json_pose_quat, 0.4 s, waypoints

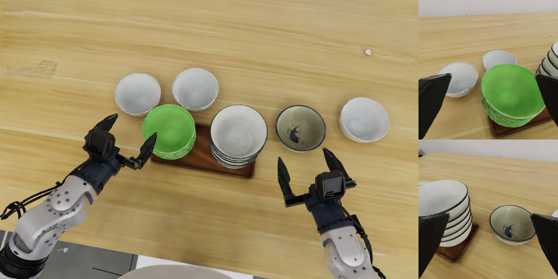R 291 -171 167, 91 34 -24, 35 -94 0, 82. L 300 152 172, 91 -31 -27, -31 -95 5, 83. Camera 123 -20 693, 32 5 -95, 15 -99 0
{"right": {"position": [0.291, -0.171, 0.167], "rotation": [0.110, -0.775, -0.142, -0.606], "gripper": 0.082}, "left": {"position": [0.300, 0.152, 0.172], "rotation": [0.114, 0.789, -0.110, 0.594], "gripper": 0.083}}

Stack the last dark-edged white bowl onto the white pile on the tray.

{"right": {"position": [0.293, -0.180, 0.169], "rotation": [0.089, -0.777, -0.115, -0.612], "gripper": 0.084}, "left": {"position": [0.293, 0.170, 0.174], "rotation": [0.091, 0.777, -0.101, 0.615], "gripper": 0.084}}
